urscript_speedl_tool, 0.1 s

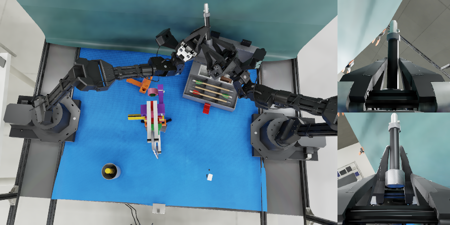R 136 687 410, -67 -36 65, 49 44 75, 50. L 123 653 440, 42 -87 24, -49 -44 -75, 15. Camera 1047, 1 97 25, 100 -1 0

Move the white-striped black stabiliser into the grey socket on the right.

speedl(in_tool([0.004, 0.014, -0.012, 0.04, 0.12, -0.02]), a=5) # right
rq_move(79) # right
speedl(in_tool([0.000, 0.000, 0.000, 0.00, 0.00, 0.00]), a=5) # left
rq_move(255) # left
